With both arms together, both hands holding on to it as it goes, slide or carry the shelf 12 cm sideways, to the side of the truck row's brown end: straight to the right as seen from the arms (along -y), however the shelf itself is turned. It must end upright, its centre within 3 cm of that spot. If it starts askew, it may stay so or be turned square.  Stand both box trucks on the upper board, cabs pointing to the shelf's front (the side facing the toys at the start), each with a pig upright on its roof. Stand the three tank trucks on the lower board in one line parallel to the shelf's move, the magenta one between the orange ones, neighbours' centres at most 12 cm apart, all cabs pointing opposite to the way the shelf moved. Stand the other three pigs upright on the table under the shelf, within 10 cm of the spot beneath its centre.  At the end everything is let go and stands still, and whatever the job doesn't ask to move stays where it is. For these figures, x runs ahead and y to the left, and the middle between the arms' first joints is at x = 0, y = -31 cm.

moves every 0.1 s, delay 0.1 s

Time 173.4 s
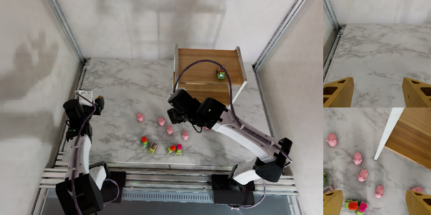C562 R519681343485584553590489543067 L422692369505536593600500495049

R465557467481480488505
R466558466482480489500
R468558466482480490505
R469559465482480490500
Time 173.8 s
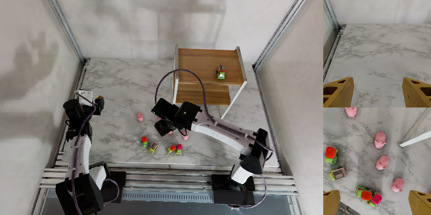C562 R506699335486593533579490561073 L422692369505536593600500495049

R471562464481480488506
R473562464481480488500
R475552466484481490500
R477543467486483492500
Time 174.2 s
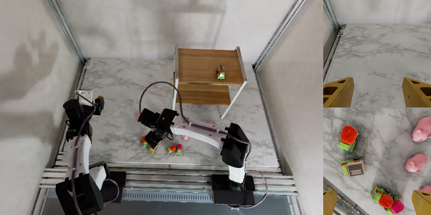C562 R498716328491598516568495573080 L422692369505536593600500495049

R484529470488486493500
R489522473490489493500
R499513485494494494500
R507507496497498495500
